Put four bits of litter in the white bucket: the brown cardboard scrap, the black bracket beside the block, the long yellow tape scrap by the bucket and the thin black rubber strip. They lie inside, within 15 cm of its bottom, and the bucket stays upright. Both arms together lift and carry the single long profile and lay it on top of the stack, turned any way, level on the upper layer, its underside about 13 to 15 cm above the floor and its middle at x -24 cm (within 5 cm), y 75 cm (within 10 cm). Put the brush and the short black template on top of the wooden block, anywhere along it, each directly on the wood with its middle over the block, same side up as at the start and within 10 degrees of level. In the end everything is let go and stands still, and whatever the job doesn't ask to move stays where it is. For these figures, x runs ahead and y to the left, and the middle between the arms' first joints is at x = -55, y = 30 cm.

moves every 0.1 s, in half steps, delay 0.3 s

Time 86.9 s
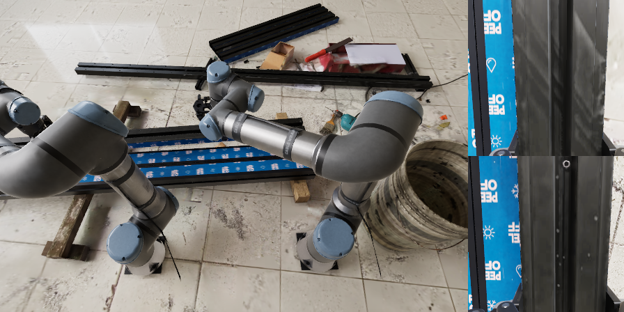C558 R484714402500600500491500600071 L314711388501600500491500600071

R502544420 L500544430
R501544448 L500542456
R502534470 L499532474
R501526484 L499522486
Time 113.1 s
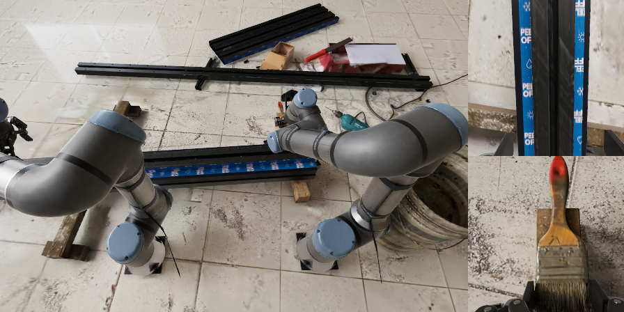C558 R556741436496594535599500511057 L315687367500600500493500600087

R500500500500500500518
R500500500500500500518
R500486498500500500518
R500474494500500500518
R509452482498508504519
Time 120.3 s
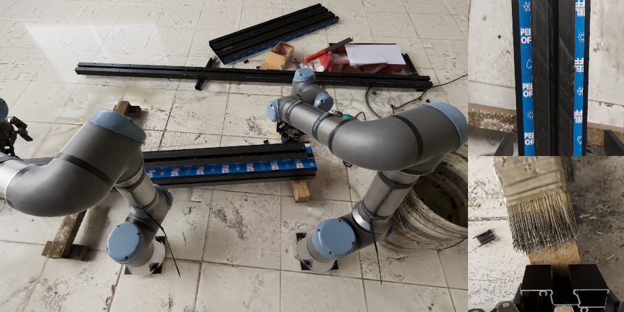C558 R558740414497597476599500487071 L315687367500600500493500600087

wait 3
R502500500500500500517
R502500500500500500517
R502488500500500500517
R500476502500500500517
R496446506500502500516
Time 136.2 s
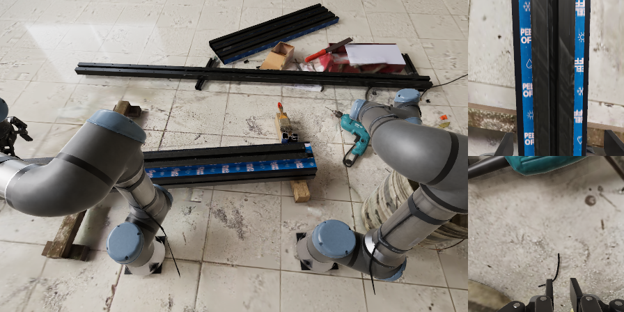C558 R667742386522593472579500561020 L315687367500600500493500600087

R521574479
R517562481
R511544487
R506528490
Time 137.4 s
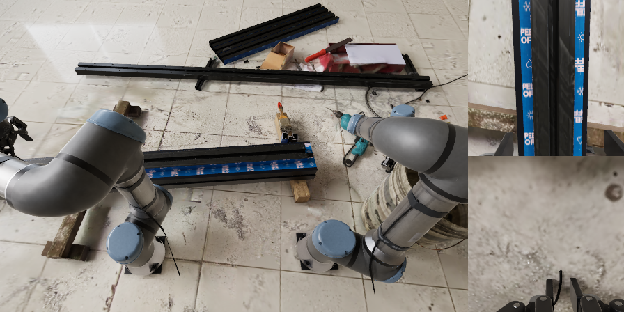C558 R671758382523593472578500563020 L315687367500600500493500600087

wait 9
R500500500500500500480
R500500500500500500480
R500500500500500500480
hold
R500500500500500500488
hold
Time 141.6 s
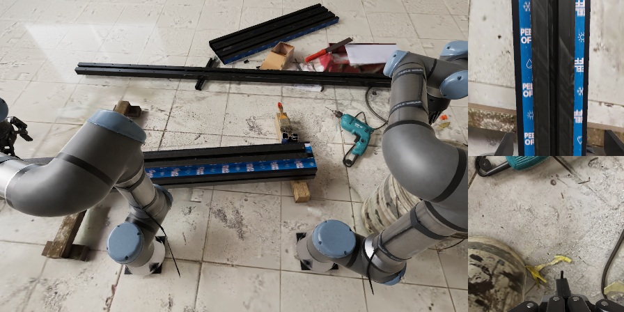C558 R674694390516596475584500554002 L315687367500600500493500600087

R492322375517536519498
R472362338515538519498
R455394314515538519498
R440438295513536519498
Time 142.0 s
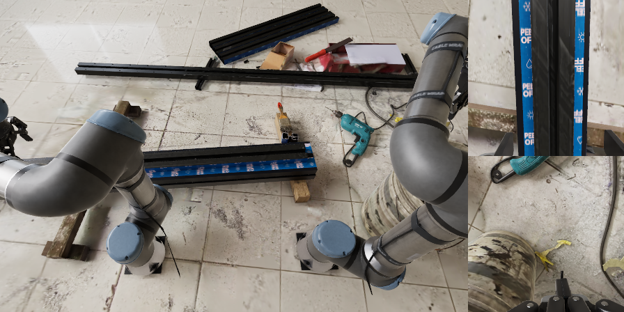C558 R678667385507598480590502543002 L315687367500600500493500600087

R429470284513534517498
R423510282509530516498
R419538284509528516498
R420576296505524516498
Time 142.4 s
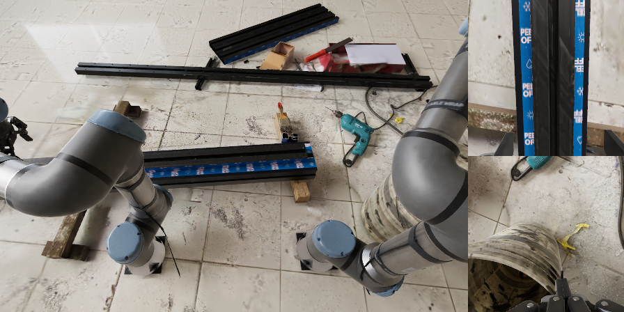C558 R673653364497599486595507529002 L315687367500600500493500600087

R424604308505520516498
R434640334501516518498
R445668357499514520498
R458694388497510520498
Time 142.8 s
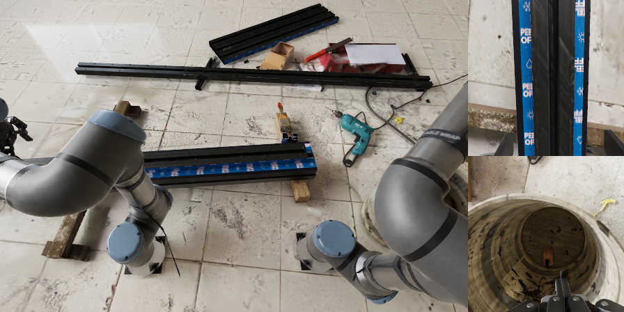C558 R664656338489599490598513518002 L315687367500600500493500600087

R468712410495508520498
R477722433495504520498
R485728449495502518498
R488724463495502516498
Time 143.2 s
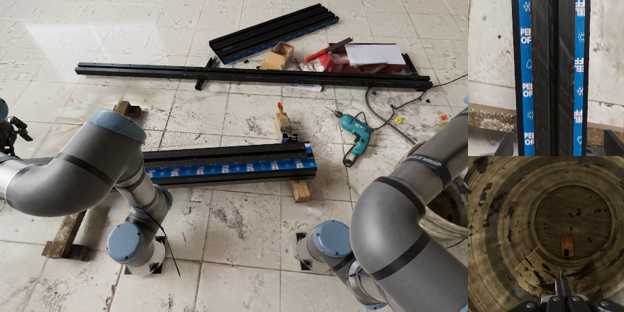C558 R658675320481598491597520512002 L315687367500600500493500600087

R491718472495500514498
R493700480498500510498
R495686486498500508498
R495660490
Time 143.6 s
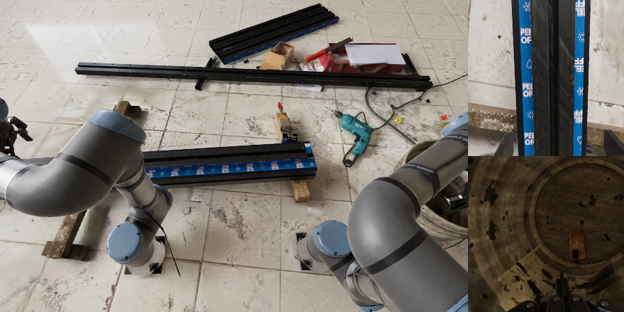C558 R656702313473596489596528510002 L315687367500600500493500600087

R496638492
R496612494
R498592496
R498570498
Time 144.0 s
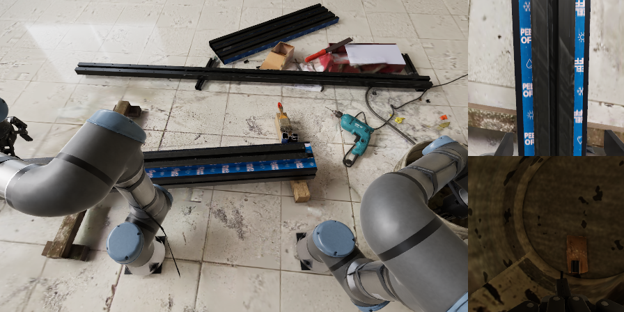C558 R655724311470595488595531510002 L315687367500600500493500600087

R498552498
R498534498
R498520500
R500512500
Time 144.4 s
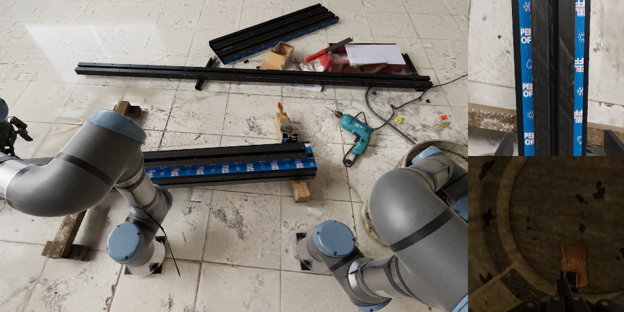C558 R655736311470595488594532510002 L315687367500600500493500600087

R500506500
R500504500
hold
hold
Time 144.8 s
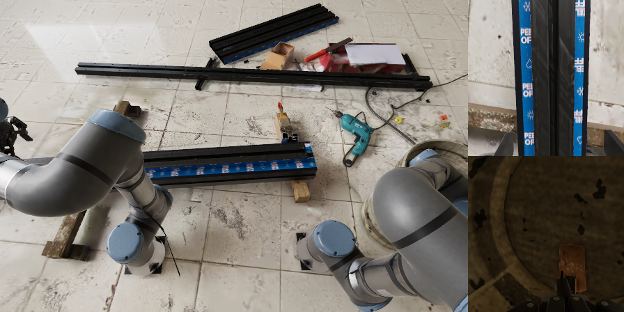C558 R655739311470595488594532510002 L315687367500600500493500600087

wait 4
R500500500500500500518
R500498500500500500518
R500498500500500500518
R500498500500500500518
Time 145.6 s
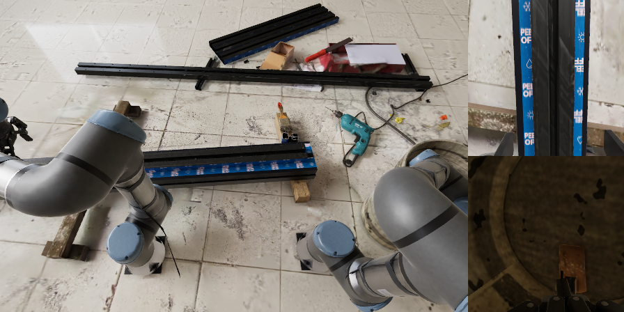C558 R655739311469594488594532510002 L315687367500600500493500600087

R500492500500500500512
R500484500
R500462500
R500444500
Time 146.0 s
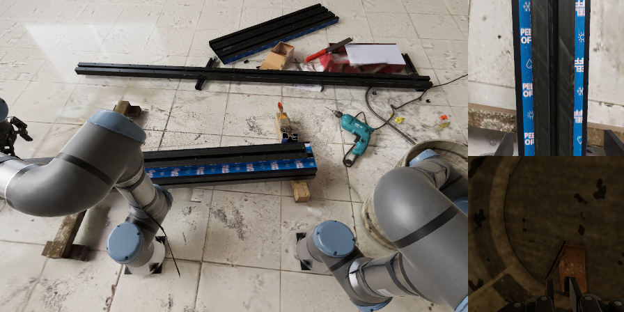C558 R655739311469594488594532510020 L315687367500600500493500600087

R502412500
R502384502
R502350504500500498500
R502324508502500494500
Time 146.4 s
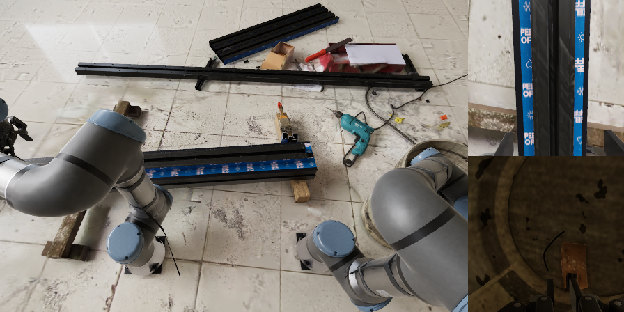C558 R655736311469594488594532510020 L315687367500600500493500600087

R503300514502500490500
R503284520505500488500
R505274528505500484500
R506268532505500482500
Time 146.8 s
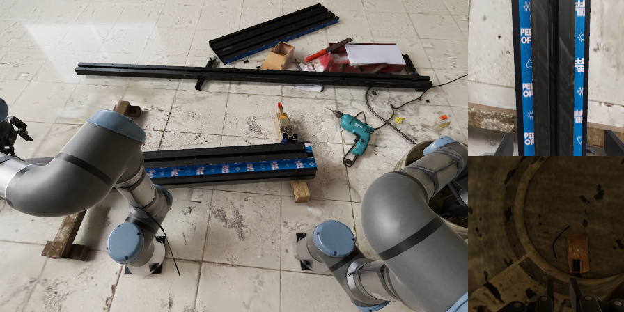C558 R655719311470595488594531510020 L315687367500600500493500600087

R516270547505498482500
R523274557505498480500
R544294580501496480505
R561314601499496480505
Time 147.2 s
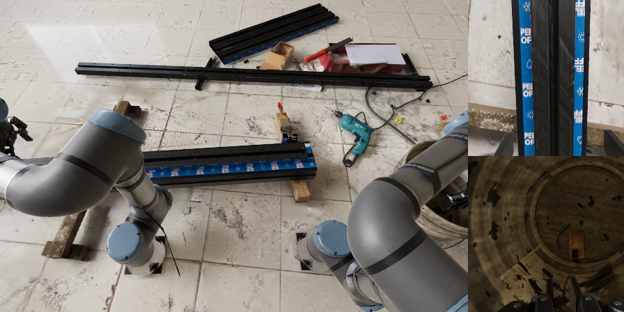C558 R656693314475596490596526510020 L315687367500600500493500600087

R584354628495494482510
R603388651491492484510
R618428670487490483514
R627458683483488483511
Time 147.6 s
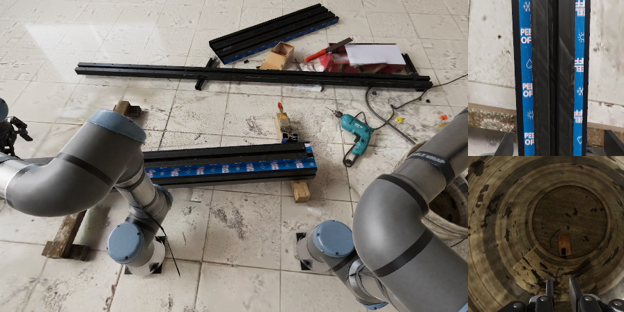C558 R661668323483598491598518512021 L315687367500600500493500600087

R629498685479488483517
R627528685475486481515
R614572670473484481521
R600608653471482479517
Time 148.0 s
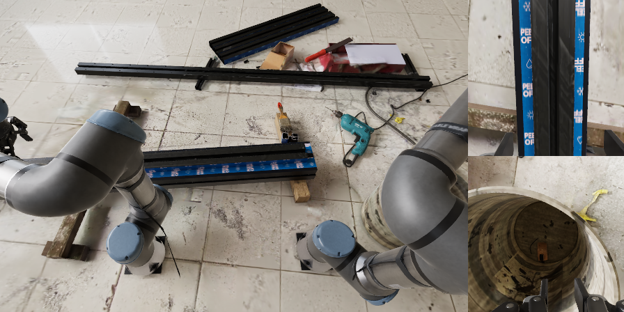C558 R674657342491599486598511515031 L315687367500600500493500600087

R578650622471484479520
R557682595473484481515
R537708562479488485512
R522724539485492489508
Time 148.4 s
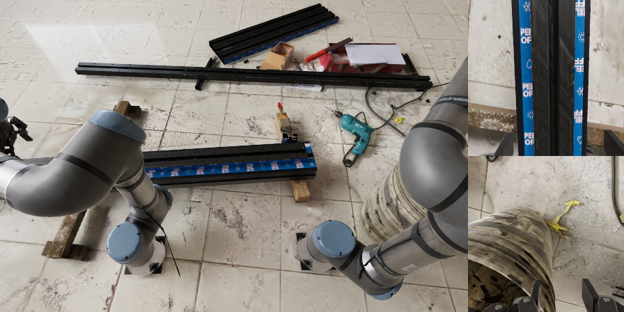C558 R689664363500597475598506520047 L315687367500600500493500600087

R511732521488494493506
R505738510492496496500
R502740502
R500742500
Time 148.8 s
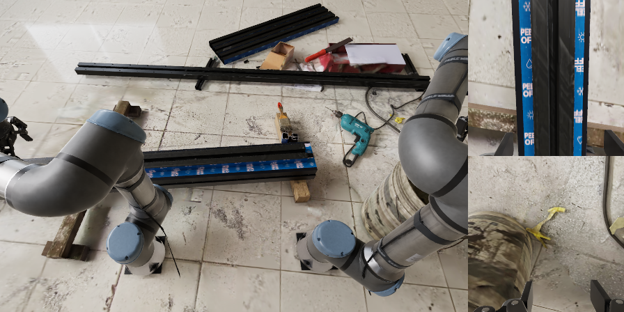C558 R694687372508594466597501525060 L315687367500600500493500600087

R500726498
R500710496
R500668496
R500632498
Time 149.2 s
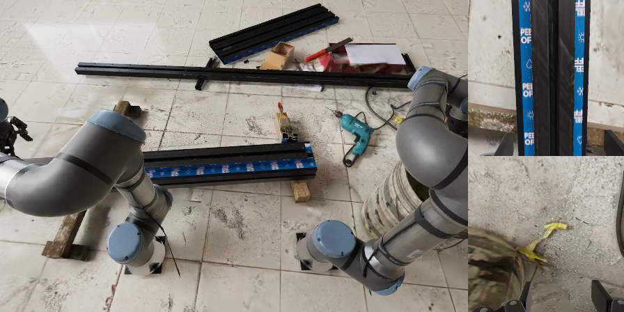C558 R695716373509593463597501526062 L315687367500600500493500600087

R500588498
R500554498
R500530498
R500514498
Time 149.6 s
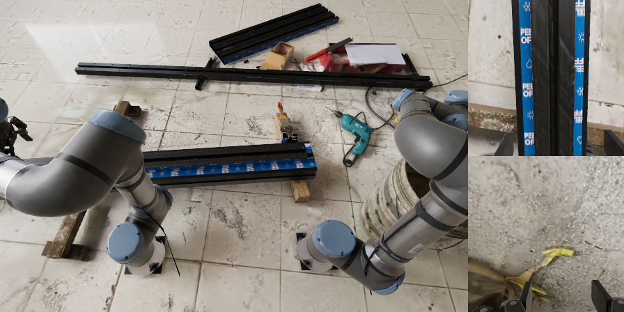C558 R695737372509593463597501526062 L315687367500600500493500600087

R500508500
hold
hold
hold
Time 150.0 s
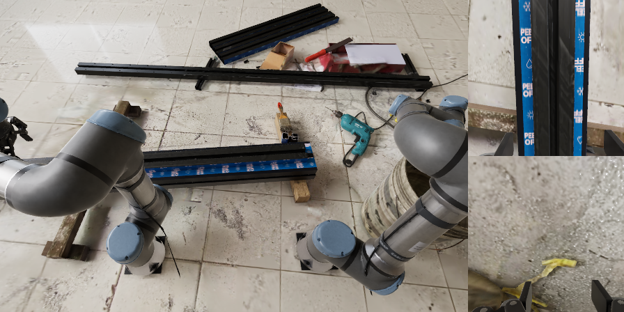C558 R695742372509593463597501526062 L315687367500600500493500600087

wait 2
R500506496502504500500
R502514492502508500500
R507538480502512500500
R509558470502518500500
R510574464502518500500
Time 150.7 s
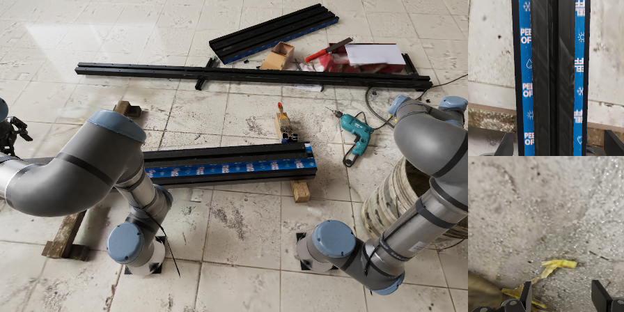C558 R695743372509593463597500526062 L315687367500600500493500600087

R510584462502518500500
R508574466500514500500
R505562472500508500500
R503544480
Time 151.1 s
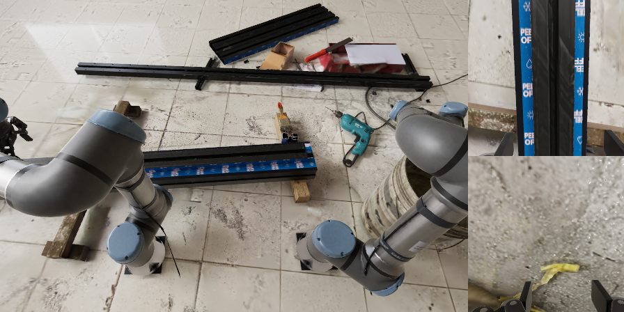C558 R696748369507593463598500520062 L315687367500600500493500600087

R503528488
R502518492
R500510496
R500506498
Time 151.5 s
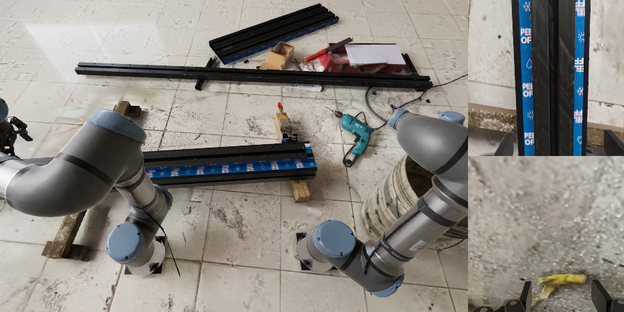C558 R697756366506593463599500516062 L315687367500600500493500600087

hold
hold
hold
hold
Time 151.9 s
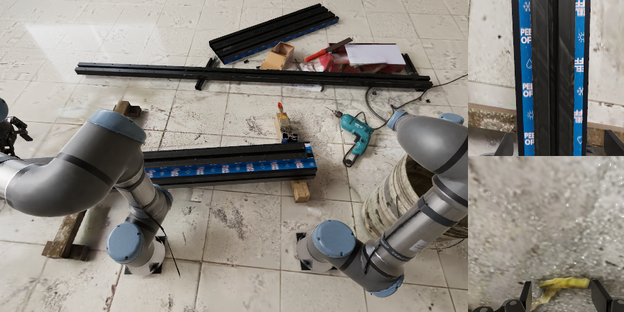C558 R697758365506593463599500516062 L315687367500600500493500600087

hold
R500500498500502500460
R500500500500502500460
R500500500500500500460
hold
R500500500500500500460
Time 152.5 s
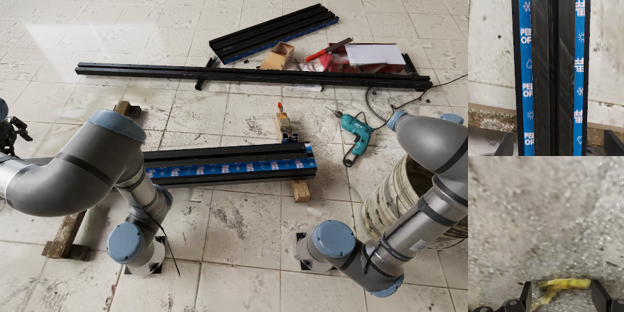C558 R697758365506593463599500516062 L315687367500600500493500600087

R500500500500500500460
R500500500500500500460
R500494502500500500460
R500490504
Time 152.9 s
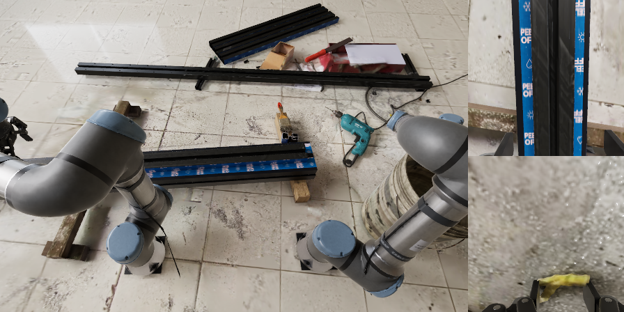C558 R697758365506593463599500515046 L315687367500600500493500600087

R497470512
R497452522
R496420538
R493394550
R493368564
